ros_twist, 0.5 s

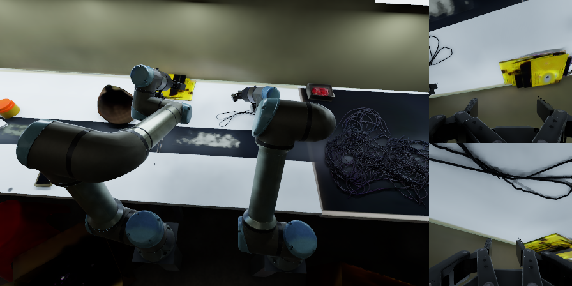R 755 -52 110, 63 44 -64, -58 82 0, 40. L 647 254 258, 66 -18 -73, 26 97 0, 88. Camera -199 31 1067, 55 1 -84, 6 -100 2

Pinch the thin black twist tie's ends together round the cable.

finished: true
